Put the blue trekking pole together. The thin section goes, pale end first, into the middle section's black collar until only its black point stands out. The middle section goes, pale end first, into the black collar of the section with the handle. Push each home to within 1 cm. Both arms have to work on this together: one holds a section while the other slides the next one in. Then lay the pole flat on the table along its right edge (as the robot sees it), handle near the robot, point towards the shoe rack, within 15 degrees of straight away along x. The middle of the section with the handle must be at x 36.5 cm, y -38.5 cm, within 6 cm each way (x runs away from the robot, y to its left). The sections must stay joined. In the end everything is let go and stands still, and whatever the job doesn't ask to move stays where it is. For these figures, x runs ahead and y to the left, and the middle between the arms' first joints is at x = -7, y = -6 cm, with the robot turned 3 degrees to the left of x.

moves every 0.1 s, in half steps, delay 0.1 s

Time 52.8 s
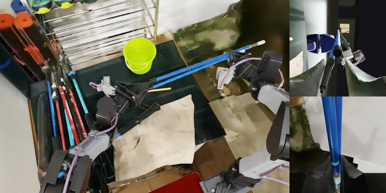C565 R586687384448536578487407534014 L503687347555501584499400502034

L493502492503498487495
L492518491497498488500
L493538492489498491500
L493546492485498496500
L495544493487498497472
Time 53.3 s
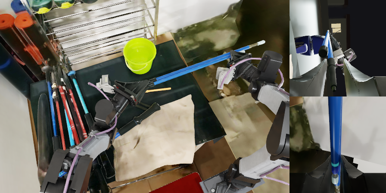C565 R586687384448536578487407534014 L503681347555491583492400494029

L495540493488498499472
L494540495488498499487
L495532493488498499487
L493532492488498499487
L493532492488498499490
L495532493488498499490
L495530493490498497490
L495530493490498497490
L495530493488498499490
L495530493488498499490
L495530493491498498490
L495530493491498498490
L495530493488498499490
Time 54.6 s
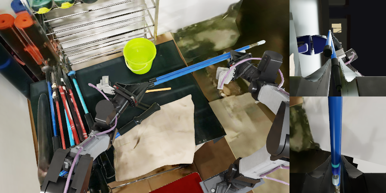C565 R586687384448536578487407534014 L503683347555492583492400495014

L495532493488498499490
L494532495488498499490
L495532493488498499490
L495532493488498499490
L495530493488498499490
L495532493488498499490
L494530495488498499490
L495530493488498499490
L495530493488498499490
L495530493488498499490
L495530493488498499490
L494530495488498499490
L495526496491498498490
L495518496494498501490
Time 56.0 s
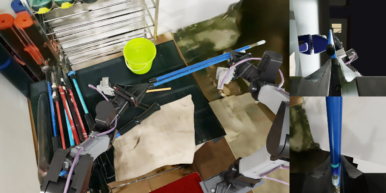C565 R586687384448536578487407534014 L502684346555493584491400498014

L497518498
L497516498
L496514499
L496514499
L490514497
L485514493
L485512493
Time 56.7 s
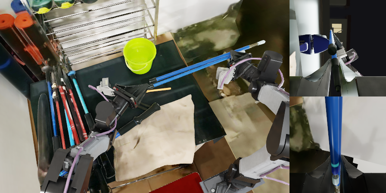C565 R586687384448536578487407534014 L502685346554494584491400499014

L483506492
L482500491
L483496489
L481492488
L481486488
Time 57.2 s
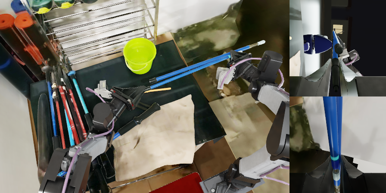C565 R586687384448536578487407534014 L499688345554497584491400502013

L483482489
L483476489
L483472486506500499490
L484470488507500501490
L483466486507500501490
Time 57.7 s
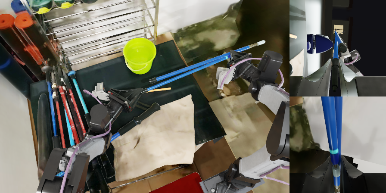C565 R586687384448536578487407534014 L496691344554498584491400503013

L483464486507500501490
L484462488507500501490
L484462488508500499490
L481462488510500500490
L484462488508500499490
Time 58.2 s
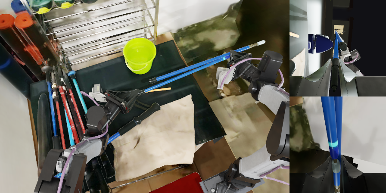C565 R586687384448536578487407534014 L494691343554499584491400504013

L481460488508500499490
L481458488508500499490
L484458488508500499490
L484458488510500500490
L484458488510500500490
